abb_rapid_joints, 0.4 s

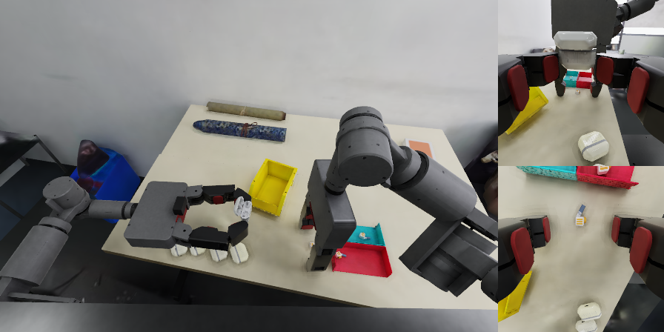R joints 154 -99 32 85 55 -119 -15, 444 -166 757, 1 0 -100, -100 -2 -1, 106. L joints -103 -87 94 -79 -94 89 86, 451 16 901, -5 -100 0, -100 5 0, 35. Torso joints 497. Base. Camera 138 0 1439, 67 2 -74, 2 -100 -1
T_ROB_R: MoveAbsJ [153.6,-98.5,32.0,85.4,55.5,-119.3,-14.8], vmax, fine, tool0;
T_ROB_R: g_MoveTo 106.0;
T_ROB_L: MoveAbsJ [-102.8,-86.7,94.2,-78.8,-93.9,89.3,85.8], vmax, fine, tool0;
T_ROB_L: g_MoveTo 34.6;
Set_torso [496.9];
Set_base [0.0,0.0,0.0];

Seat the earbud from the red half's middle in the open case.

T_ROB_R: MoveAbsJ [153.9,-98.6,32.1,84.3,55.8,-119.0,-15.0], vmax, fine, tool0;
T_ROB_R: g_MoveTo 81.3;
T_ROB_L: g_MoveTo 24.8;
